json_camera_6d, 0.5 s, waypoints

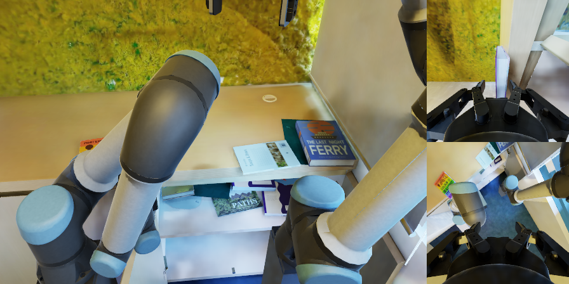R 43 -156 398, 0 79 61, 87 30 -39, 85. L -317 115 1084, -48 -55 69, -1 78 62, 58. Camera 1183, 0 -79 -61
{"right": {"position": [0.043, -0.156, 0.398], "rotation": [0.491, -0.531, 0.690, 0.871, 0.298, -0.390], "gripper": 0.085}, "left": {"position": [-0.317, 0.115, 1.084], "rotation": [0.878, -0.292, 0.380, -0.008, 0.784, 0.620], "gripper": 0.058}}

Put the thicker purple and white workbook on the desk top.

{"right": {"position": [0.043, -0.156, 0.398], "rotation": [0.491, -0.531, 0.690, 0.871, 0.299, -0.390], "gripper": 0.085}, "left": {"position": [-0.260, 0.133, 1.055], "rotation": [0.898, -0.267, 0.350, -0.011, 0.782, 0.623], "gripper": 0.058}}
